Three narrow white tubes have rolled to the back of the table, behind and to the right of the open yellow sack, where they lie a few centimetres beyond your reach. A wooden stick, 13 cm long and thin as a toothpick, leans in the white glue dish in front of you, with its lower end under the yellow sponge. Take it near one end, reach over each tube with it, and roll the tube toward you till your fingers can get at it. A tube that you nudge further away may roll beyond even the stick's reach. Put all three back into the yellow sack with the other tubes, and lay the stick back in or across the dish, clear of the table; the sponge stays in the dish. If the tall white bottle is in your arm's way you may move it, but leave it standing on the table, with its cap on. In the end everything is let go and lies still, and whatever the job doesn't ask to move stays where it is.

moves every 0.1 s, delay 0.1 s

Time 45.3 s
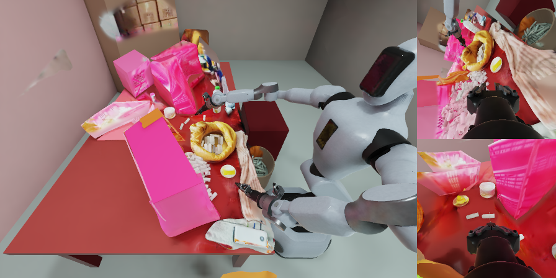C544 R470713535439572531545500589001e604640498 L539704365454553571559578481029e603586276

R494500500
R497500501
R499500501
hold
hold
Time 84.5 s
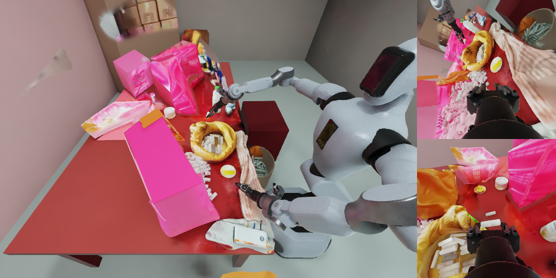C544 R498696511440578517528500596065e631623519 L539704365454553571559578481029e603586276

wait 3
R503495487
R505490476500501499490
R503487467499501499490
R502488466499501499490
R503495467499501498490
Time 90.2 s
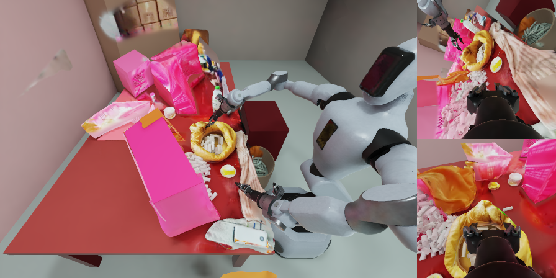C544 R496692483441580515526501596088e620627513 L539704365454553571559578481029e603586276

R485493530501497503500
R484497532502497504500e505490504
R484500534502496504500e504489503
R485503535502496503500
R485504534501496503500
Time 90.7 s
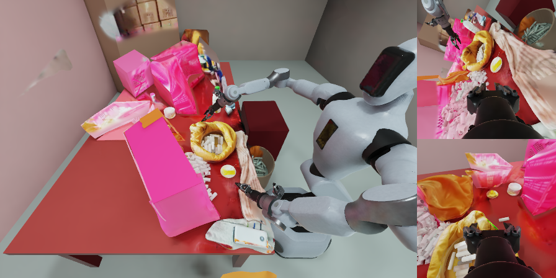C544 R487690497435575512519501598088e622624515 L539704365454553571559578481029e603586276

R486507531501497503500
R487510532501497503500
R488516528501497503500
R489521527501497502500
R490526524501497501500e490500494
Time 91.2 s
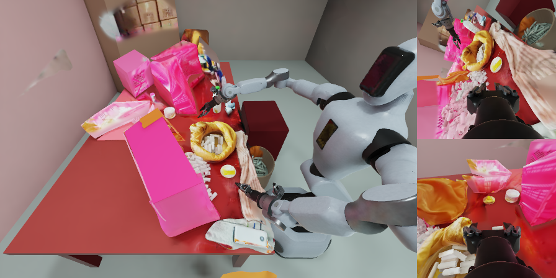C544 R480694510429570507511501599088e621625514 L539704365454553571559578481029e603586276

R490528525501498502500e488502493
R492529523502498502500
R493531520502498501500
R496536516
R497536514501499500500
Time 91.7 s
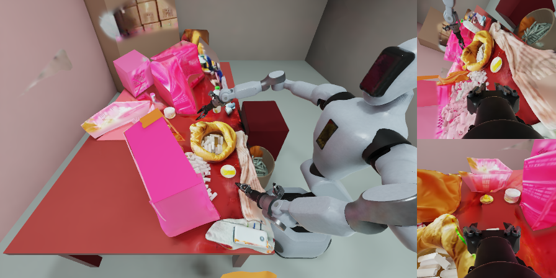C544 R474708518426567505507500600088e616628511 L539704365454553571559578481029e603586276

R500524509
R502522507
R500521504
R501526503
R502517503
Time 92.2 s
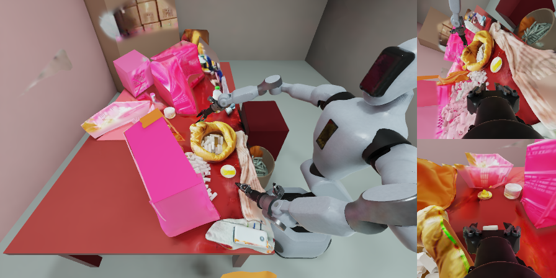C544 R473719521426567505506500600088e612633507 L539704365454553571559578481029e603586276

R502513503
R501513502500499500500
R501514502
R502512503
R502509503
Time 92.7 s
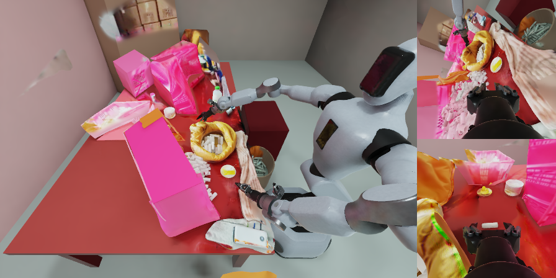C544 R473723522426567504506500600088e610636505 L539704365454553571559578481029e603586276

R502509501
R501509501
R501509501
R502508501e501508498
R502506501e503506500
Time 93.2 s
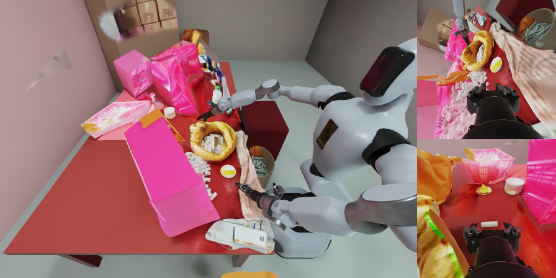C544 R473727522426567505506499600088e609638503 L539704365454553571559578481029e603586276

R502504499
R502502499
R502502499
R502502500
R502503500
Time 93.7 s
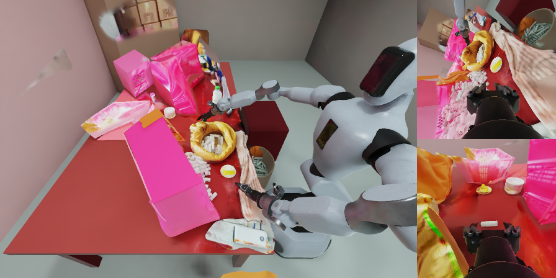C544 R473727522426567504506500600088e609639503 L539704365454553571559578481029e603586276

R502502500
hold
hold
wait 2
R496507500
R491513500
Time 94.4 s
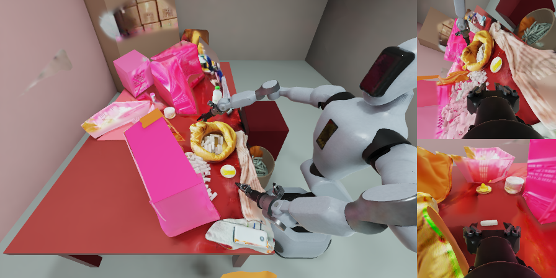C544 R473728522426567504506500600088e608640501 L539704365454553571559578481029e603586276

R489517501
R490516504
R492514507
R493511506
R497506506501501500463
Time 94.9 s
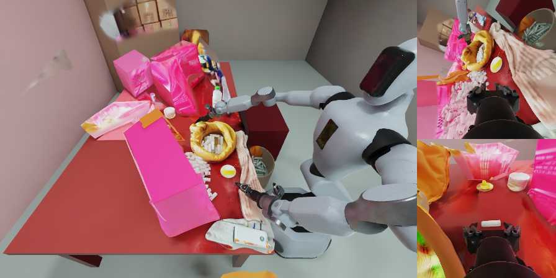C544 R468736521426567503505501600088e600645492 L539704365454553571559578481029e603586276

R500502506501501500463
R500499504501501500472
R500499501500500500488
R500499500500500500487
R500499501500500500487
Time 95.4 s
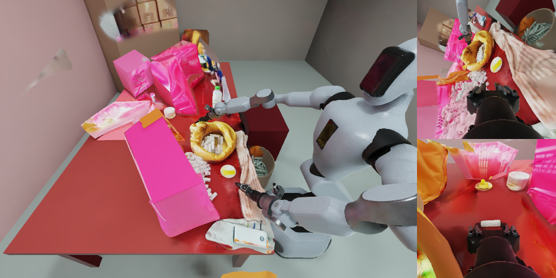C544 R468736522426568504506500600064e600645491 L539704365454553571559578481029e603586276

R501481500
R501462498
R501446492499500501490
R501444482499500500490
R502452480
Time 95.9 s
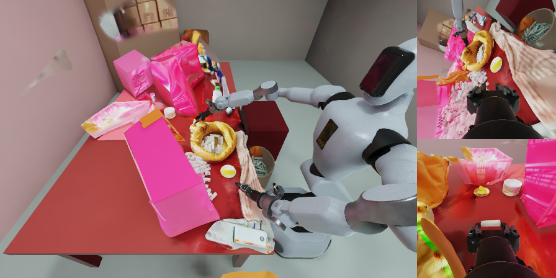C544 R470720523428569507508499600064e607637502 L539704365454553571559578481029e603586276

R502459482498499500490e516488516
R507469483498501499490e516492514
R508470483
R515469472499502498490
R521465465499504497490
